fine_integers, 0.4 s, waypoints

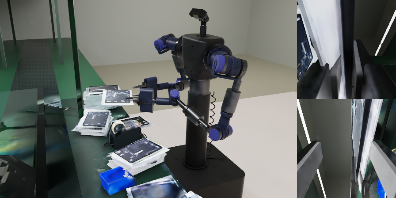R 389 -106 306, 98 18 0, 0 0 -100, 46. L 461 -24 285, 86 -50 -1, 1 0 100, 8. Camera 936 1677 930, -32 -88 -34, -94 34 0
38854,-10576,30613,-12898,10755,-10816,4623,46135,-2438,28461,14202,8159,8116,824

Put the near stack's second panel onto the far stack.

39629,-9498,28099,-12991,10746,-10695,4536,46142,-2421,28451,14189,8154,8109,0
